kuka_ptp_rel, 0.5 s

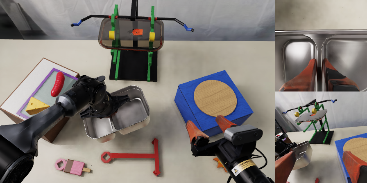R joints 22 32 -22 8 11 12, 221 -197 276, 89 37 -28, 29 -91 -30, 89. L joints -29 106 -76 -4 54 -49, 331 73 101, 15 -13 -98, 32 -93 18, 13. Camera -20 -20 849, 50 0 -86, 1 -100 0

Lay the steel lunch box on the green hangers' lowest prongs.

R: PTP_REL {A1 10.08, A2 10.32, A3 2.70, A4 6.36, A5 -11.63, A6 6.99}
R: GRIP(90.5)
L: PTP_REL {A1 0.93, A2 -3.14, A3 3.18, A4 -2.46, A5 -0.49, A6 0.00}
L: GRIP(0.0)
